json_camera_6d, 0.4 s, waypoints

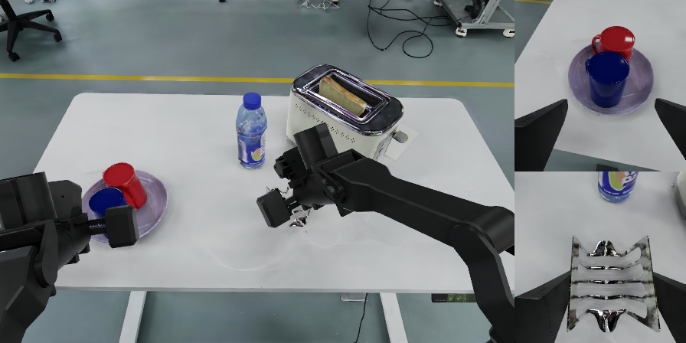R 69 50 697, -31 14 94, 85 -41 34, 66. L -294 89 579, -14 -10 99, 98 -12 12, 86. Camera 669, 2 -62 -78
{"right": {"position": [0.069, 0.050, 0.697], "rotation": [-0.436, -0.900, -0.007, 0.845, -0.413, 0.340], "gripper": 0.066}, "left": {"position": [-0.294, 0.089, 0.579], "rotation": [-0.111, -0.988, -0.111, 0.985, -0.125, 0.123], "gripper": 0.086}}

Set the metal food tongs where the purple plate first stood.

{"right": {"position": [-0.041, 0.041, 0.702], "rotation": [-0.521, -0.851, -0.060, 0.767, -0.498, 0.404], "gripper": 0.059}, "left": {"position": [-0.295, 0.090, 0.579], "rotation": [-0.102, -0.989, -0.106, 0.985, -0.116, 0.130], "gripper": 0.086}}
